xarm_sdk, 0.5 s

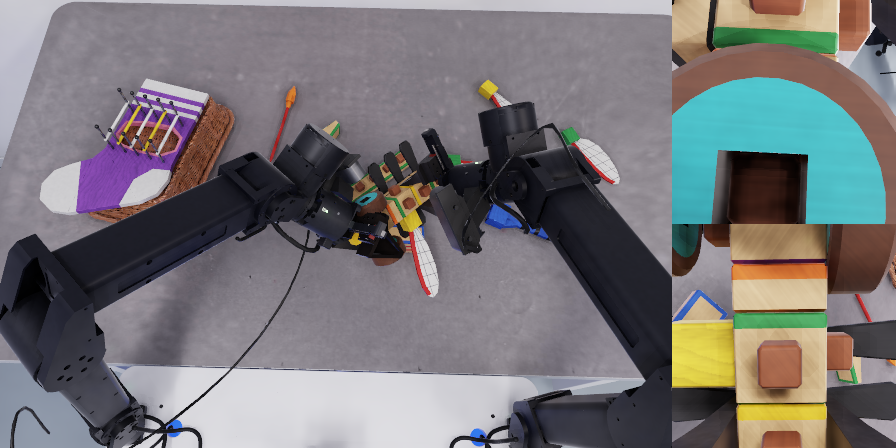R 326 -119 166, 25 62 -74, 62 48 62, 31. L 238 -78 151, -19 -77 -61, -41 -50 76, 51. Camera -12 -14 824, 39 1 -92, 3 -100 0
right.set_servo_cartesian([325.6, -118.8, 165.7, 140.0, -15.3, 140.5])
right.set_gripper_position(299)
left.set_servo_cartesian([238.0, -78.1, 151.5, 129.0, -12.9, -24.1])
left.set_gripper_position(494)

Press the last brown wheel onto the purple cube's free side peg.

right.set_servo_cartesian([313.1, -99.8, 180.9, 137.3, -18.2, 144.0])
right.set_gripper_position(150)
left.set_servo_cartesian([241.8, -92.6, 141.0, 127.9, -16.0, -25.3])
left.set_gripper_position(348)
